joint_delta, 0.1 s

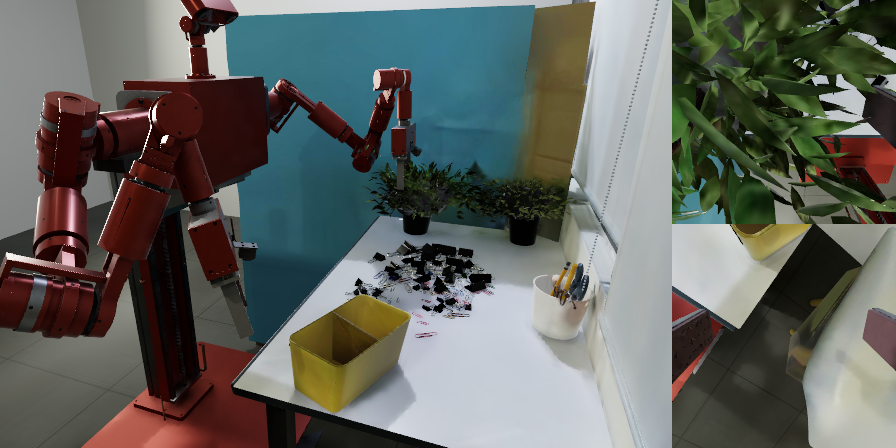R joints 157 -48 -104 -114 78 140 11, 327 -412 178, 25 4 -97, 58 -81 11, 94. L joints -139 -72 115 -113 -54 140 -53, 407 404 194, 4 -2 -100, 1 -100 2, 94. Camera 667 -928 544, -32 88 -34, 94 34 0

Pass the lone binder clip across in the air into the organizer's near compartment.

R496492503496503494503499 L504486506494509505466500
